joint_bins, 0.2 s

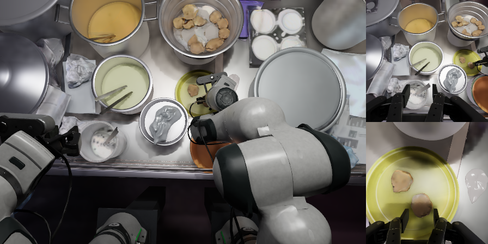R joints 10 47 -1 -126 -5 188 1, 556 -112 97, 25 5 -97, 24 -97 1, 48. L joints 14 -65 -2 -163 -9 126 17, 345 274 593, 48 2 -88, -2 -100 -3, 44. Camera 307 -11 1113, 13 2 -99, 3 -100 -1

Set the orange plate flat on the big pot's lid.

111 107 139 128 117 83 113 62 128 128 128 128 128 128 128 127
